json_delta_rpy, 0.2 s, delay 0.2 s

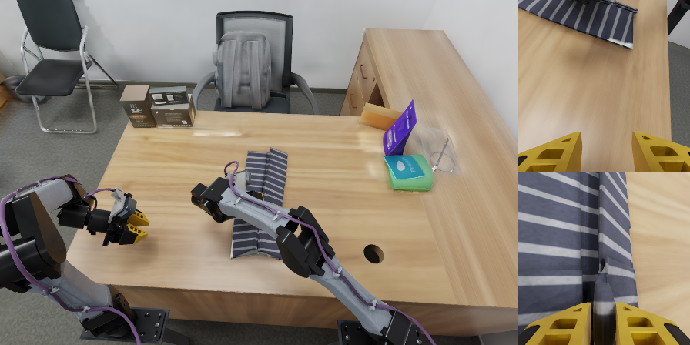R 363 6 57, 60 -50 -63, -10 -82 56, 11. L 220 309 120, 8 -85 -52, -94 -24 24, 29. Camera -72 -22 818, 58 3 -81, 6 -100 0

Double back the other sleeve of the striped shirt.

{"right": {"position": {"x": 0.2, "y": 0.2, "z": -0.1}, "rotation": {"roll": 0.2, "pitch": 0.0, "yaw": -0.1}, "grip": 0.00}}
